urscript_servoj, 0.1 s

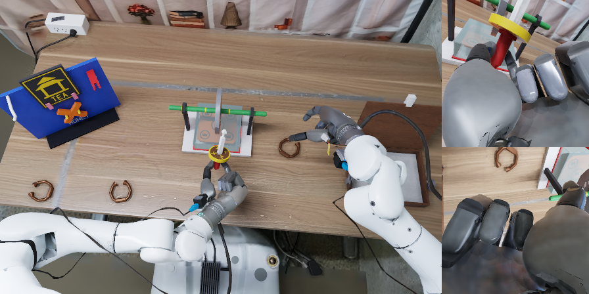R joints -46 -61 -11 -143 -7 -70 41, 505 -209 227, -1 45 -89, -81 52 27, 71, tips -71 -123 232, -70 -212 231, -28 -136 138, -7 -141 132, 7 -153 121. L joints 13 47 92 -136 137 -39 -46, 447 12 123, 97 25 7, 26 -93 -28, 15, tips -61 155 218, -62 180 219, -32 148 126, -15 158 120, 5 161 111. Camera 110 -17 1036, 39 2 -92, 5 -100 0
servoj([-0.7982, -1.0633, -0.1867, -2.4911, -0.1258, -1.2137, 0.7120]) # right
rq_move(63) # right
set_thumb([-0.071, -0.123, 0.232]) # right
set_index([-0.070, -0.212, 0.231]) # right
set_middle([-0.028, -0.136, 0.138]) # right
set_ring([-0.007, -0.141, 0.132]) # right
set_little([0.007, -0.153, 0.121]) # right
servoj([0.2356, 0.8186, 1.6121, -2.3818, 2.3853, -0.6865, -0.8023]) # left
rq_move(216) # left
set_thumb([-0.061, 0.155, 0.218]) # left
set_index([-0.062, 0.180, 0.219]) # left
set_middle([-0.032, 0.148, 0.126]) # left
set_ring([-0.015, 0.158, 0.120]) # left
set_little([0.005, 0.161, 0.111]) # left

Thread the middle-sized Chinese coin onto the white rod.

servoj([-1.0719, -1.0713, 0.0448, -2.4711, -0.1382, -1.1531, 0.6768]) # right
rq_move(66) # right
set_index([-0.070, -0.213, 0.231]) # right
rq_move(255) # left
